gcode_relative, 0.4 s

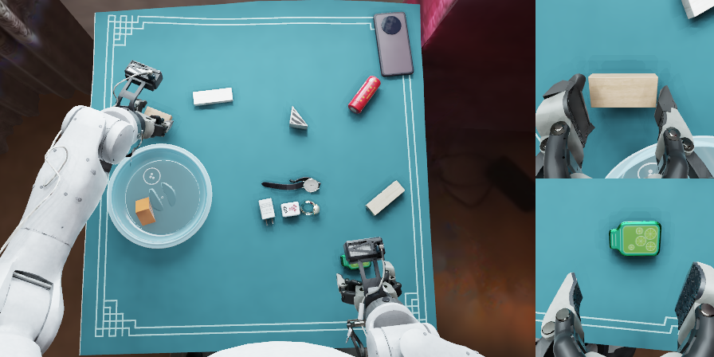R 173 -185 76, 42 5 -91, 12 -99 0, 92. L 524 254 34, 38 -16 -91, -39 -92 0, 60. Camera 237 11 992, 15 -1 -99, -2 -100 0

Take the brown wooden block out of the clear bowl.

T1 G91 G1 X0.0 Y0.0 Z0.0 A0.0 B0.0 C0.0 S93.7
T2 G91 G1 X2.3 Y-0.2 Z-11.9 A0.0 B0.0 C0.0 S19.7
